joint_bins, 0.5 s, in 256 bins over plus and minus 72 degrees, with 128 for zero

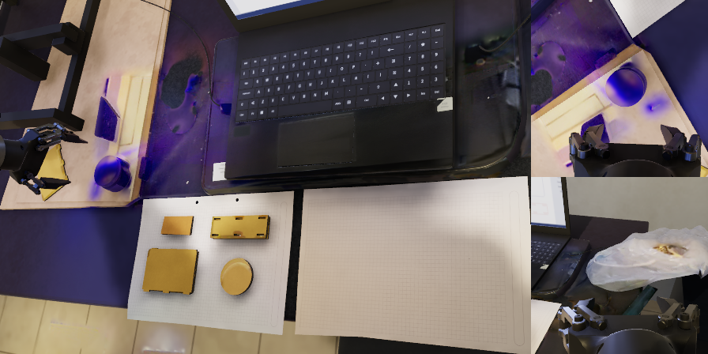R joints 44 -62 -106 138 40 -21 -18, 296 -342 177, 78 20 -59, 25 -97 1, 89. L joints 119 56 3 -90 -19 -17 -15, 379 586 76, 24 3 -97, -86 47 -20, 83. Camera 150 -208 716, 26 50 -83, 15 -87 -48

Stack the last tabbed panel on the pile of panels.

128 128 128 128 128 128 128 255 159 121 143 176 146 105 87 236
